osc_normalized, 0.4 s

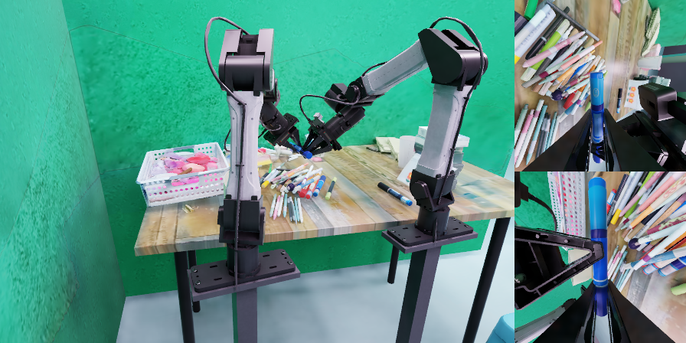R 305 -47 142, 17 75 -64, -3 -65 -76, 16. L 354 -37 147, 13 -66 -74, 1 -75 66, 18. Camera -524 371 421, 89 -29 -35, -31 -95 -1

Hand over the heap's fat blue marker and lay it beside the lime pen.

[-0.011, -0.065, -0.057, -0.030, 0.003, 0.004, 1.00, 0.028, 0.204, 0.115, 0.124, -0.029, -0.134, 0.35]
